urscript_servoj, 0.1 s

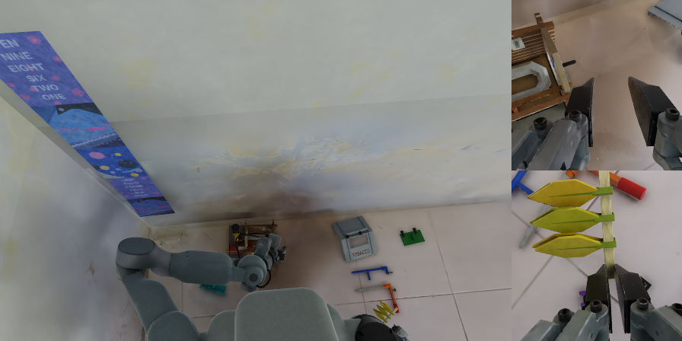R joints -138 46 26 102 86 25 13, 3 -465 94, 45 -27 -85, -73 -66 -17, 7. L joints 5 -57 75 -121 -107 1 -59, 321 -78 266, 39 -41 -82, -40 -88 26, 27. Camera 64 36 1572, 41 -3 -91, -8 -100 -1
servoj([-2.4128, 0.8057, 0.4623, 1.7796, 1.5041, 0.4404, 0.2264]) # right
rq_move(237) # right
servoj([0.0808, -0.9944, 1.3109, -2.1126, -1.8652, 0.0235, -1.0235]) # left
rq_move(188) # left

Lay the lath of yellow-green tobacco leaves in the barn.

servoj([-2.3930, 0.7806, 0.4049, 1.7950, 1.3417, 0.4829, 0.2709]) # right
rq_move(255) # right
rq_move(187) # left
